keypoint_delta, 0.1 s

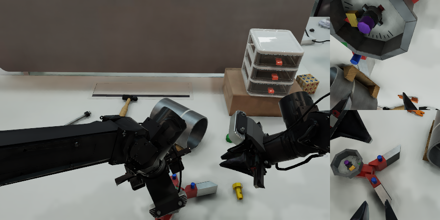R 139 476 398, -77 60 22, 27 0 96, 18. L -18 516 403, 11 87 48, -92 27 -28, 51. Camera 606, 0 63 77, 100 0 0

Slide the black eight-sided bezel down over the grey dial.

R500500500501500504499500496 L481505534491526454514478538
